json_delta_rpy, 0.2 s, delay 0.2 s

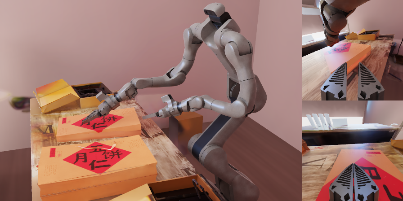R 693 -315 81, 83 -11 -54, -13 -99 0, 0. L 322 -231 91, 64 -65 -42, -75 -63 -18, 45. Base. Camera 983 1627 919, -33 -88 -34, -94 35 0

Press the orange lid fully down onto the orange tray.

{"left": {"position": {"x": -1.0, "y": -0.3, "z": 0.4}, "rotation": {"roll": -0.2, "pitch": 0.1, "yaw": 0.0}}}
